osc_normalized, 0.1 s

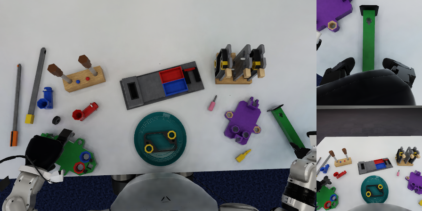R 161 -458 42, 36 19 -92, 46 -89 0, 57, tips -15 48 126, -17 115 124, -48 41 56. L 148 307 45, 2 -1 -100, 88 -47 2, 94, tips 19 24 123, 18 135 131, 47 35 55. Camera 155 15 692, 20 -1 -98, -3 -100 1

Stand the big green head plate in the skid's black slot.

[0.000, 0.000, 0.003, 0.000, 0.000, 0.000, -0.15, 0.000, 0.000, 0.000, 0.000, 0.000, 0.000, 0.000, 0.000, 0.000, -0.007, 0.009, -0.013, 0.016, 0.000, -0.013, -1.00, 0.000, 0.000, 0.000, 0.000, 0.000, 0.000, 0.000, 0.000, 0.000]
